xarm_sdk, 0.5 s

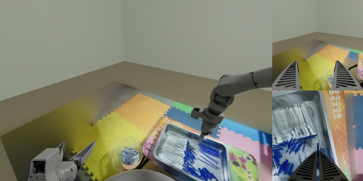R 472 -379 79, 5 -4 -100, 72 -69 7, 4. L 336 271 232, 94 3 -35, 3 -100 -1, 119. Base. Camera 35 25 677, 87 0 -50, 0 -100 1
right.set_servo_cartesian([472.2, -379.0, 79.0, 176.2, -0.4, 46.2])
right.set_gripper_position(25)
left.set_servo_cartesian([335.6, 271.0, 231.6, -178.1, -69.3, -0.1])
left.set_gripper_position(843)
base.move(0.0, 0.0, 0.0)

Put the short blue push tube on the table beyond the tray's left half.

right.set_servo_cartesian([534.9, -379.4, 83.7, 174.9, -0.2, 50.0])
right.set_gripper_position(5)
left.set_gripper_position(842)
base.move(-0.1, 0.0, 0.0)
